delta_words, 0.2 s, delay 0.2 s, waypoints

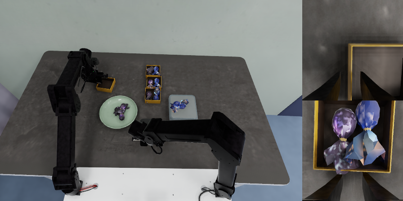R 7 807 308, 2 96 29, 100 -1 -2, 24. L -302 801 660, 17 97 20, 97 -14 -18, 26. Camera 827, 0 83 55, 100 0 0

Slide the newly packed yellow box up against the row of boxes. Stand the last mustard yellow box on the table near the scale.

R left 1 tipaway 0 close 1 L up 3 tipaway 0 close 1
